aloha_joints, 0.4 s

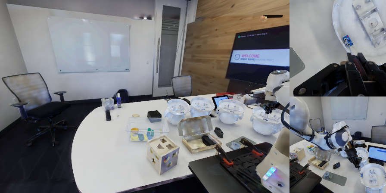R joints -117 47 62 -120 -89 138 -158, 339 -538 255, 8 -40 -91, -35 -87 35, 14. Camera -150 634 655, 89 -29 -35, -29 -96 3
[-2.038, 0.815, 1.086, -2.103, -1.546, 2.410, -2.762, 0.15]

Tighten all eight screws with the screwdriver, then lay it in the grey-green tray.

[-2.024, 0.823, 1.070, -2.093, -1.555, 2.417, -2.758, 0.00]
